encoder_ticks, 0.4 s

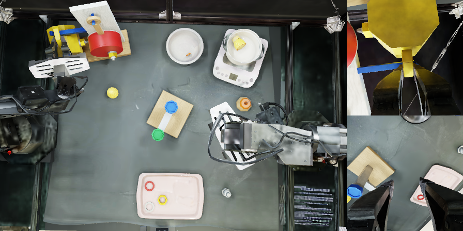R joints -2 -8 13 0 84 153, 5 -147 217, 0 0 -100, -90 -44 -1, 37. L joints 22 -8 54 74 69 55, 279 323 155, 85 28 -44, -25 96 13, 12. Camera 3 -17 860, 9 -1 -100, 3 -100 1
2029,1956,2198,2048,3002,3789,37,2301,1955,2660,2894,2830,2673,12

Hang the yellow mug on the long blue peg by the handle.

2029,1956,2198,2048,3002,3789,37,2285,1967,2676,2909,2848,2647,0
